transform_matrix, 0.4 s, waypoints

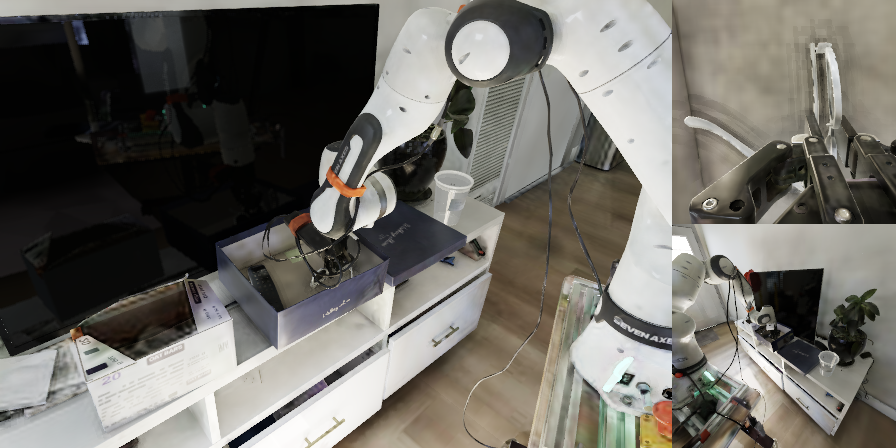R 588 -80 243, 9 -7 -99, 93 -36 10, 16. Camera 164 679 918, 41 -75 -53, -86 -50 5
matrix: 0.360 0.929 0.086 0.588 0.932 -0.355 -0.066 -0.080 -0.031 0.104 -0.994 0.243; gripper: 0.016

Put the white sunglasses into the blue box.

matrix: 0.359 0.929 0.091 0.598 0.933 -0.357 -0.044 -0.079 -0.008 0.101 -0.995 0.224; gripper: 0.000
